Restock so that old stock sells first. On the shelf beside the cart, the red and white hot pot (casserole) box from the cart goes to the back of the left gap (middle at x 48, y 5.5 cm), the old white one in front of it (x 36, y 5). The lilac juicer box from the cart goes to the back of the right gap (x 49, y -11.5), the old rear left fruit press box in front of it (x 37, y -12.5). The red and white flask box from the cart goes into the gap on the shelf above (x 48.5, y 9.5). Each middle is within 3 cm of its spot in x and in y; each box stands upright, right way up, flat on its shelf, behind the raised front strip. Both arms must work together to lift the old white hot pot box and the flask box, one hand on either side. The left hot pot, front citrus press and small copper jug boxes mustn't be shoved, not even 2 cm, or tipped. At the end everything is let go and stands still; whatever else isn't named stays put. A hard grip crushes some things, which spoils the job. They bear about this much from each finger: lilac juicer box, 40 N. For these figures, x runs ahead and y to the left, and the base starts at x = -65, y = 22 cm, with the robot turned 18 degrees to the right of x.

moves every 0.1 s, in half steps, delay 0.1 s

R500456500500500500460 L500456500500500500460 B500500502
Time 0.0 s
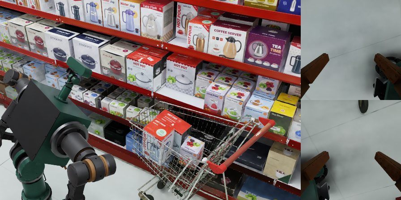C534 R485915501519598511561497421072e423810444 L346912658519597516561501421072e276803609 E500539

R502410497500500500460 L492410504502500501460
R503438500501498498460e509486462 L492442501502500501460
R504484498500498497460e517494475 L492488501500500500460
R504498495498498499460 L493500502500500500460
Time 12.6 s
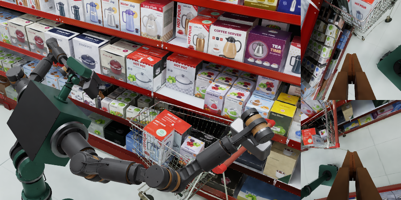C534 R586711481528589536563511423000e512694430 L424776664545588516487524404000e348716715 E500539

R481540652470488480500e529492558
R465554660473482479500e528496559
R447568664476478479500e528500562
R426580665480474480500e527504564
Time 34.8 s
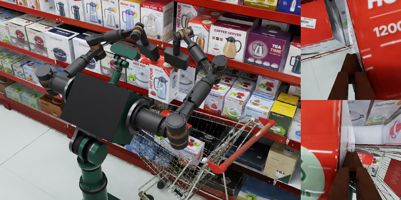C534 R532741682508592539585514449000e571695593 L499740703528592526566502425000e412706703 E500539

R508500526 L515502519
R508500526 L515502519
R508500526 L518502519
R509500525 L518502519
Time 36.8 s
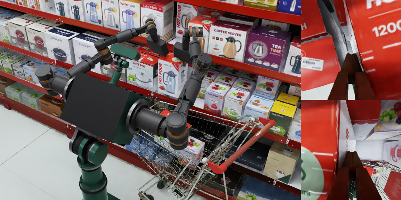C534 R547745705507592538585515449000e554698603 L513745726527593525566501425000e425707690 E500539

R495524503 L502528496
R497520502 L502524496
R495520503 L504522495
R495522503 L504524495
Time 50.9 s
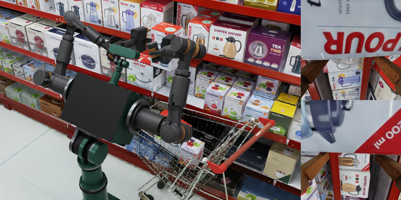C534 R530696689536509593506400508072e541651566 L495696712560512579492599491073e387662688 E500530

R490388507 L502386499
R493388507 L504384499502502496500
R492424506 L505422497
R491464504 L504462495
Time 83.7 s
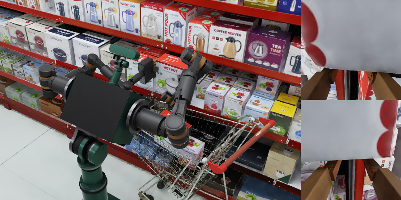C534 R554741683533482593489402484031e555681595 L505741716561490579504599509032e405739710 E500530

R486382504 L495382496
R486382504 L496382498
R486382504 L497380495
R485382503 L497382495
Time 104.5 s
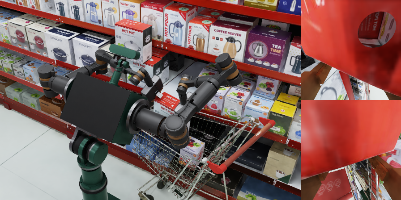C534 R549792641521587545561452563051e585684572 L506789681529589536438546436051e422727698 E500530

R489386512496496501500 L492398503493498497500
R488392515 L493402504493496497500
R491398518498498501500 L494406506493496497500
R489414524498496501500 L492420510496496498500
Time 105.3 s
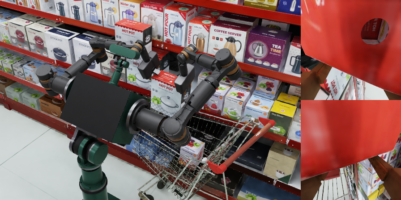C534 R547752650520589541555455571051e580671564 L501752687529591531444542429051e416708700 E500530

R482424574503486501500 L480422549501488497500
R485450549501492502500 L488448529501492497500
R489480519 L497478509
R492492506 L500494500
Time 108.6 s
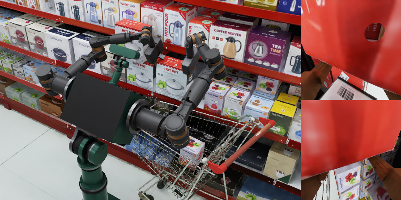C534 R558747688517589543550454574051e572684586 L508748722527590534450544425051e416708700 E500530

R504500521 L516502513
R499506513 L509506506
R497510509 L507512503
R494518506 L506520498
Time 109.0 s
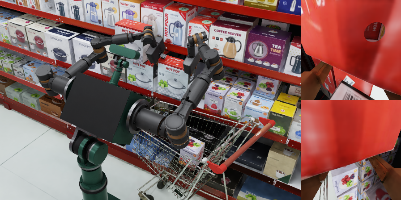C534 R560749692517589543550454574051e571686589 L511749725527590534450544425051e418709698 E500530

R495522503 L502524496
R494526502 L501528494
R492526503 L502528496
R492522503 L502522496
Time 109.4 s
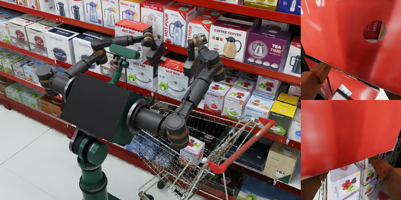C534 R560753692517589543549454574051e571688589 L511754725527590534450544425051e418711699 E500530

R494514502 L502516496
R494510502 L504512495
R494510502 L503512493
R494510502 L501512494
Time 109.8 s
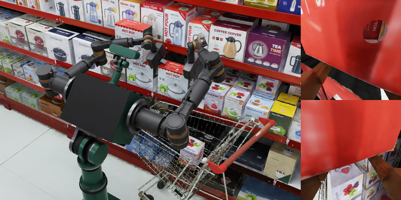C534 R560757692517589543549454574051e572690590 L511758725527590534450544425051e418714700 E500530

R494504502 L502506496
R492500503 L502500496
R499498498 L494500502
R506500494 L484500508
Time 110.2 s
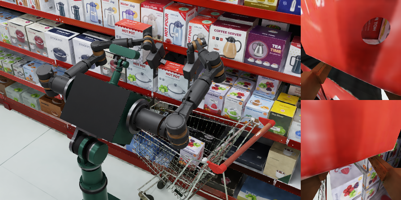C534 R560758692517588544549454574051e573690589 L511759725528590535451544425051e417714701 E500530

R502500496 L487500506
R503500498 L491500504
R505498497 L492500506
L490490499
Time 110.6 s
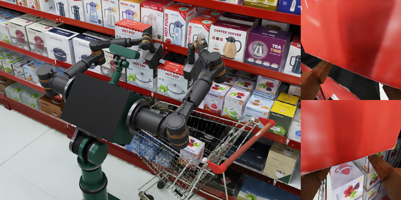C534 R560758692515588545549454574051e574690588 L509759725529590534450544426051e415714703 E500530

L492478491
L492474488
L492474488
L492474488
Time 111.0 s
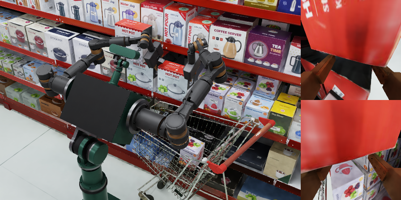C534 R560758691515588545549454574051e574690588 L508755723529590533450544425051e414713703 E500530

L496484493
R498500501 L496484493
R498500501 L493478490
R497500502 L493474490
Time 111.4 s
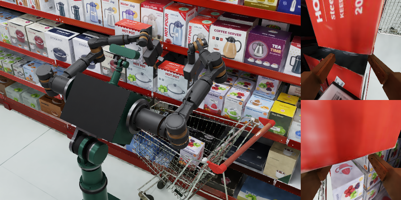C534 R560758691515588545549454574051e574690588 L507752721529590533450544425051e413711703 E500530

R497500502 L493474490
R497500502 L492474488
L496484493
R488500508 L498490497
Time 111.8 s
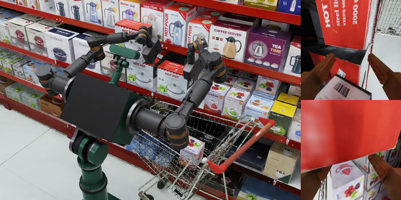C534 R559758691515588545549454574051e574690588 L505747719529590533450544426051e413708703 E500530

R478500514 L497490495
R480500513 L497492495
R480500513 L497496499
R478500514
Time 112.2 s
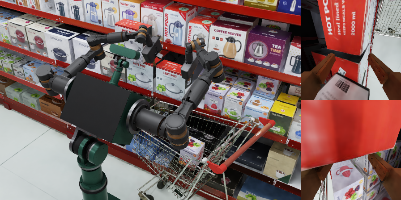C534 R556758693515588545550454574051e571691590 L505745718530590533450544426051e413707703 E500530

R485500510
R495500503
R507500496
R515500490
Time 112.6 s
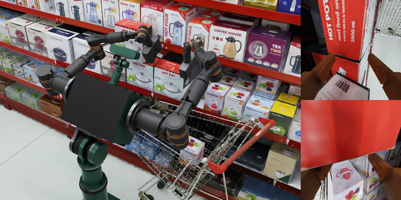C534 R554758695515588545550454573051e569691592 L505745718530590533450544426051e413707703 E500530

R504484471 L487484480
R488470453 L474470462
R479452432 L462452444
R474444419 L454442432
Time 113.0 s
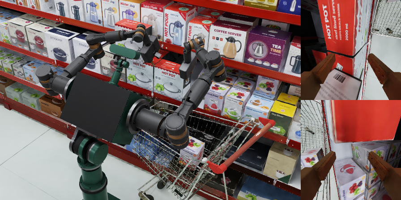C534 R553754687514588545550454574051e573686586 L501741712529590533450544425051e411704703 E500530

R474438414 L454436427
R473438412 L451436427
R473438412 L451438427
R474440414 L453438426
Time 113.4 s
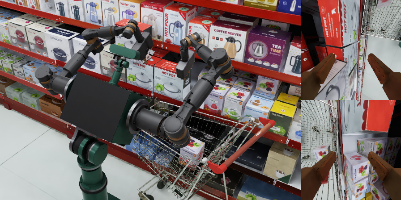C534 R547742668514588544550455574051e577676574 L491728696529590533450543425051e407696702 E500530

R487464451 L474462457
R498488489 L496488491
hold
hold
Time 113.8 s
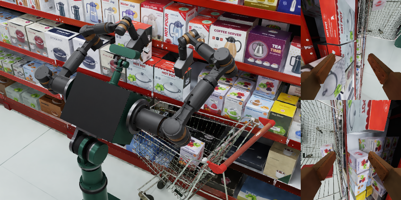C534 R543735660514588545550454574051e578671566 L486721689530590533450544426051e406690701 E500530

hold
R498504501499502498500e498500504
R499512503501504497500e499506510
R498522504502508499500e503514515
R495530503503512501500e506520520
R493536507506516501500e505526526
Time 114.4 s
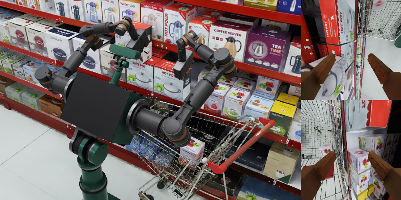C534 R544738660518587545553453570051e578673569 L486721689530590533450544426051e406690701 E500530

R488540511508518502500e506532530
R484542513511520502500e505538533
R481542515515522504500e506542534
R478538517519522507500e506544534
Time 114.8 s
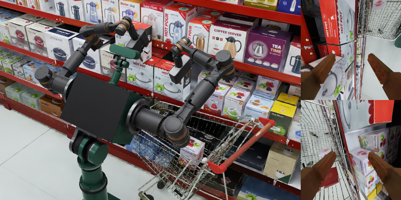C534 R542746663524584549564449557051e579679575 L486721689530590533450544426051e406690701 E500530

R473534518520520508500e505546533
R469528518522520512500e503548534
R467522519524520515500e504548531
R467518519526518517500e502548528
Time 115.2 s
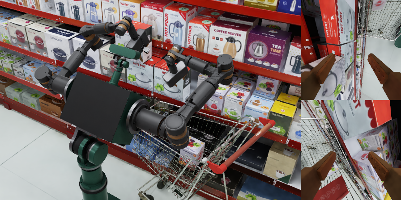C534 R537752667527577558576446535051e580689582 L486721689530590533450544426051e406690701 E500530

R466512518524518518500e501544526
R468508517521516517500e498540523
R471504514520512515500e499536520
R475500509517510515500e500530514
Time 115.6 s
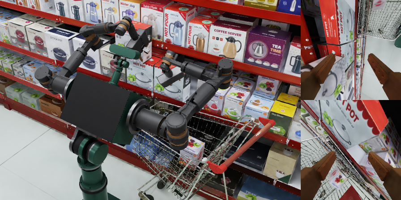C534 R530754671527569568586452515051e580697587 L486721689530590533450544426051e406690701 E500530

R481500508512506511500e499522510
R489500505507504507500e499512506
R496502501e499506503
hold
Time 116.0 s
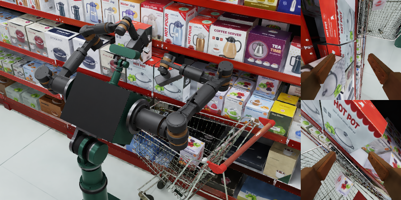C534 R527754673525565572590457507051e580702588 L486721689530590533450544426051e406690701 E500530

hold
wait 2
R499504506e498506504
R498512518505508504500e489522517
R496524534512518507500e479542533
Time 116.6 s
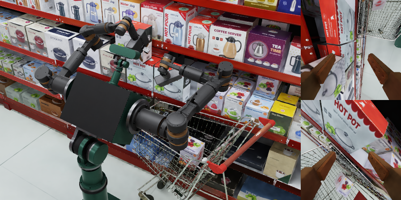C534 R527755673525565572590457507051e580702589 L486721689530590533450544426051e406690701 E500530

R488536544516522509500e467562544
R482544548521526513500e457578551
R476548547524532515500e447588550
R471548543526534517500e437594547
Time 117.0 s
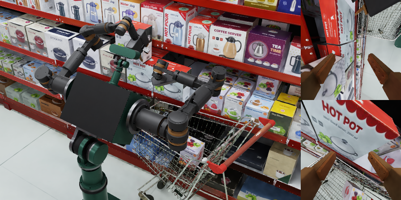C534 R525762684536556575592466482051e572717598 L486721689530590533450544426051e406690701 E500530

R463546534528532520500e435596539
R463542524529530522500e434592530
R464536514525528519500e437582521
R467528508521524517500e441566516
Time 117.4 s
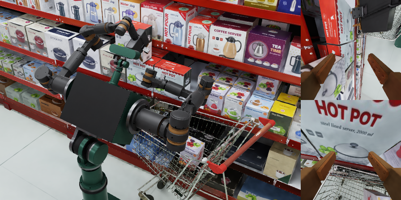C534 R519769691547545576588486454051e559735606 L486721689530590533450544426051e406690701 E500530

R472520502519518514500e455550508
R483514499510510508500e473530503
R492506498e489510502
hold
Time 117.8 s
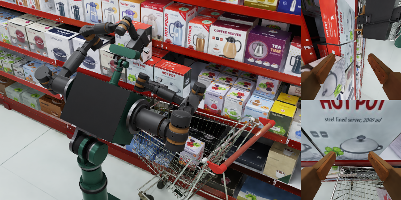C534 R515773692552541575582499443051e551745608 L486721689530590533450544426051e406690701 E500530

hold
hold
hold
R507506510500500500516
R514512517500500500516
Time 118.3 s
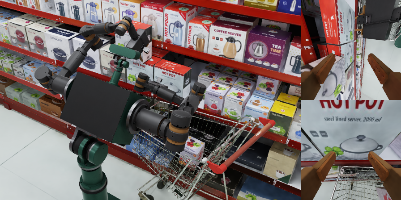C534 R515773692552541575582499443055e551745608 L486721689530590533450544426051e406690701 E500530

R517514518500500500508
R517512518
R518512519
R518514519
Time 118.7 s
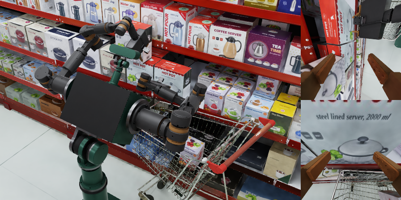C534 R518775696552541575582500443067e552746607 L486721689530590533450544426051e406690701 E500530

R517514518
R518514519
R511508512
R511504512
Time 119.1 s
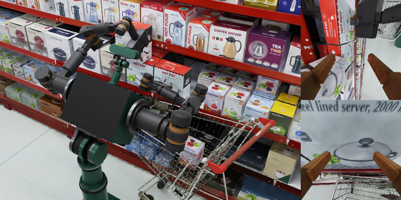C534 R521778700552541575582500443067e553747607 L486721689530590533450544426051e406690701 E500530

R515502519
R517502522
R517500522
R517500522
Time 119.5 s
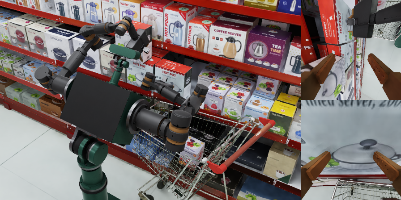C534 R524779704552541575583499444067e553747607 L486721689530590533450544426051e406690701 E500530

R517502522
R517502522
R515500519
R515500519
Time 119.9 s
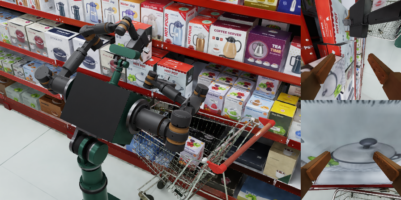C534 R526779708552541575583499444067e553746607 L486721689530590533450544426051e406690701 E500530

R516500520
R517500522
R516500523
R516500523
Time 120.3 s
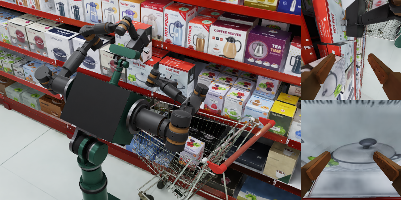C534 R530779713552541575582499443067e553746607 L486721689530590533450544426051e406690701 E500530

R517500522
R517500522
R517500522
R517500522
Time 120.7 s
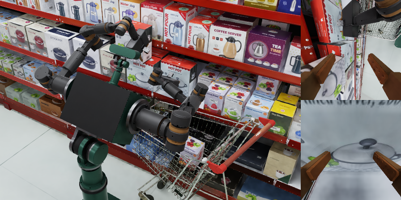C534 R533779718552541575582499443067e552745607 L486721689530590533450544426051e406690701 E500530

R517502522
R516500523
R516500523
R517500522
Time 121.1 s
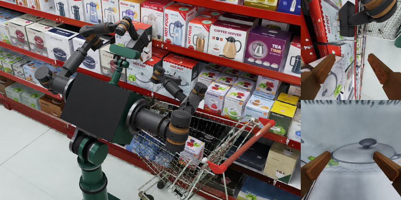C534 R537779723552541575582500443067e550744608 L486721689530590533450544426051e406690701 E500530

R517500522
R517500522
R513500516
R482476473
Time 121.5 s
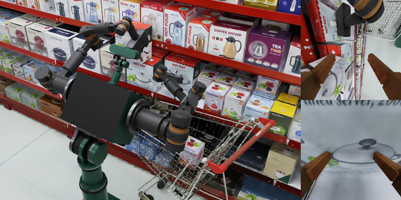C534 R540779728552541575582500443067e549743609 L486721689530590533450544426051e406690701 E500530

R457452435
R456446433
R462452439
R477464451
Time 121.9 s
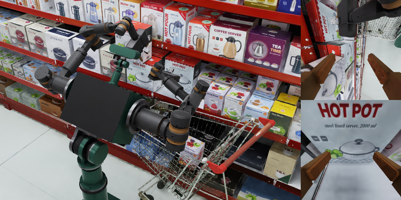C534 R533769716552541575582500443067e553740608 L486721689530590533450544426051e406690701 E500530

R486472461
R497486481
R498496497
hold
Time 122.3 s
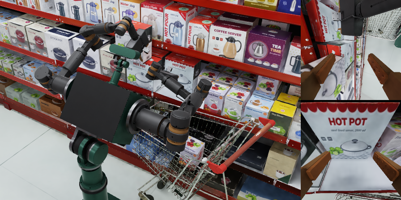C534 R530765710552541575582500443067e556738607 L486721689530590533450544426051e406690701 E500530

hold
R513500501e512494497
R550496503498494497500e547476483
R597490500497490495500e588452463
R635486487495490496500e614432441
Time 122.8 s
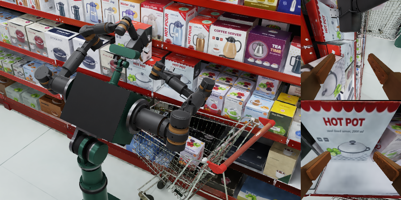C534 R537765711549541577584499446067e563734604 L485721689530590533450544425051e405690701 E500530

R653480470493490497500e623420418
R655476455494492502500e616418404
R640474443494496506500e598424399
R611476446496498508500e573440411
